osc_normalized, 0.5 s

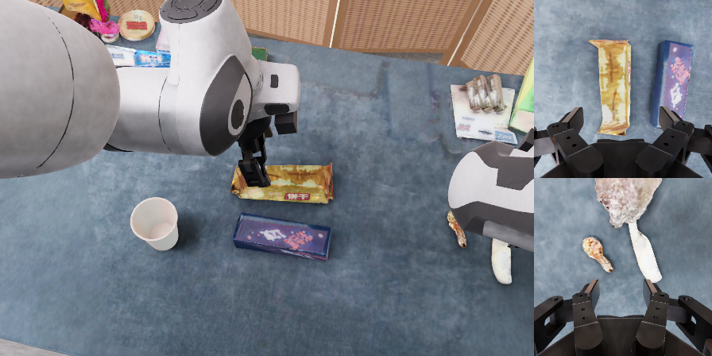R 434 -346 106, 1 -2 -100, -38 -92 1, 50. L 483 32 129, 2 -23 -97, -99 -14 1, 85. Camera 99 -42 823, 45 8 -89, 18 -98 0

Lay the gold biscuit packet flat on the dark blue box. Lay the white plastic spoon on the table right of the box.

[0.024, -0.195, -0.160, 0.002, 0.001, 0.307, -0.18, 0.060, -0.104, -0.163, 0.198, 0.019, 0.045, -0.99]
